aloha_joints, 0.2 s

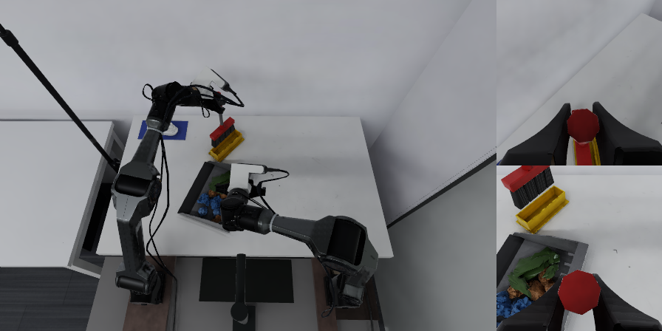R joints 69 104 -77 -53 64 96, 284 11 176, 73 -8 -68, -9 -100 2, 20. L joints -12 121 -125 -32 57 41, 536 91 274, 55 -53 -64, -71 -70 -3, 19. Camera -107 -11 957, 50 1 -87, 2 -100 0
[-0.205, 2.113, -2.186, -0.551, 1.001, 0.707, 0.22, 1.207, 1.817, -1.338, -0.920, 1.113, 1.672, 0.22]

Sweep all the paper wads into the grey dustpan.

[-0.213, 2.094, -2.246, -0.548, 1.039, 0.686, 0.00, 1.207, 1.817, -1.338, -0.920, 1.113, 1.672, 0.00]
